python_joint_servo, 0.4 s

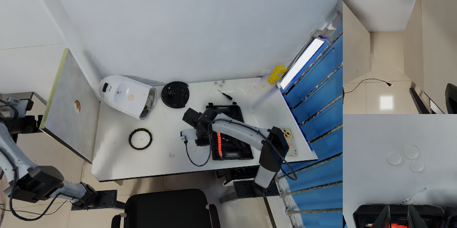R joints 49 105 88 -71 0 -41, 225 -137 108, 1 1 -100, 100 1 1, 18. L joints 42 90 110 -89 19 37, 273 567 300, 47 -1 -88, 0 -100 1, 98. Camera -102 15 956, 51 -2 -86, -6 -100 -1
right.servo_j([0.860, 1.840, 1.531, -1.244, 0.003, -0.718])
right.gripper.move(0.018)
left.servo_j([0.725, 1.573, 1.920, -1.546, 0.325, 0.654])
left.gripper.move(0.098)

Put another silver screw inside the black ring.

right.servo_j([1.086, 2.206, 1.978, -1.355, 0.005, -0.648])
